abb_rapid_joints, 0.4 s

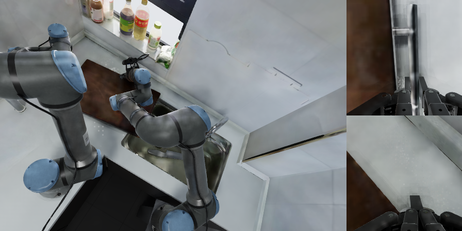R joints -44 -140 -82 -9 90 -1, 690 254 217, 43 45 -78, 73 -68 1, 0. L joints -52 -116 -105 -49 90 -140, 541 528 211, -1 0 -100, 5 100 0, 13. Camera 4 0 1210, 48 -11 -87, 31 -91 28
T_ROB_R: MoveAbsJ [-43.6,-140.5,-81.9,-8.6,90.2,-1.4], vmax, fine, tool0;
T_ROB_R: g_MoveTo 0.4;
T_ROB_L: MoveAbsJ [-52.2,-116.4,-105.4,-48.7,90.1,-140.4], vmax, fine, tool0;
T_ROB_L: g_MoveTo 13.2;

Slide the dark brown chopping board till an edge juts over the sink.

T_ROB_R: MoveAbsJ [-44.7,-138.4,-86.2,-7.6,91.7,-2.9], vmax, fine, tool0;
T_ROB_R: g_MoveTo 0.2;
T_ROB_L: MoveAbsJ [-53.7,-118.1,-102.2,-50.4,90.2,-137.4], vmax, fine, tool0;
T_ROB_L: g_MoveTo 0.2;
